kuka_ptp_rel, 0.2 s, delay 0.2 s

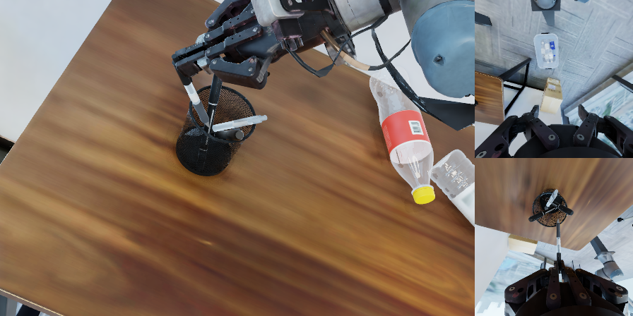R joints 89 -71 71 -86 -48 -96, 619 -110 208, -4 68 -73, -100 -6 0, 8. L joints 72 -127 112 -102 -83 -15, 370 468 268, 48 -2 -88, 1 100 -1, 88. Camera 157 22 706, 54 -29 -79, -3 -95 32

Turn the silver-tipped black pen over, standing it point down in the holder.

R: PTP_REL {A1 -0.98, A2 0.25, A3 2.00, A4 -1.41, A5 -0.12, A6 -1.29}
R: GRIP(0.4)
